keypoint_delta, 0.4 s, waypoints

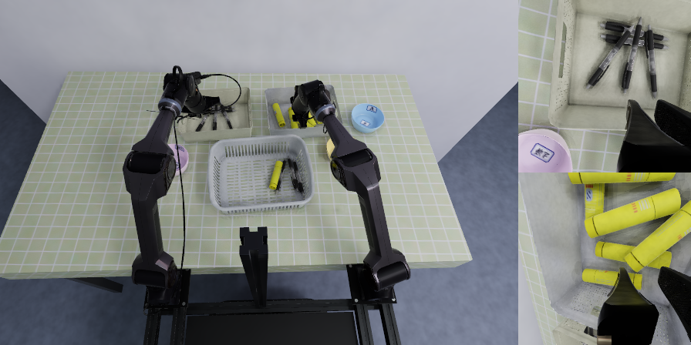R 118 821 693, -11 93 36, 10 37 -92, 35. L -199 765 654, 7 94 34, 98 -12 15, 21. Camera 894, -2 87 48, 100 2 0

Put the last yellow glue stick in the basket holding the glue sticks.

R466457455505503499547501501 L500500500504499501496501499
